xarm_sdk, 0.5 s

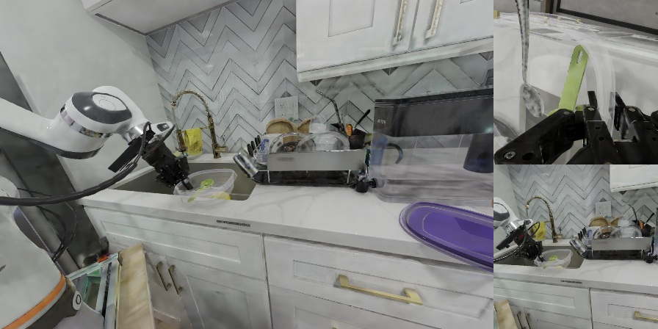R 328 88 62, 34 -38 -86, -59 63 -51, 18. Camera 239 -397 275, 53 78 -33, 80 -59 -12
arm.set_servo_cartesian([328.0, 87.7, 62.0, -149.6, -0.9, -137.1])
arm.set_gripper_position(177)

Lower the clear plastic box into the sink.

arm.set_servo_cartesian([301.1, 152.6, 64.1, -147.9, -0.3, -141.9])
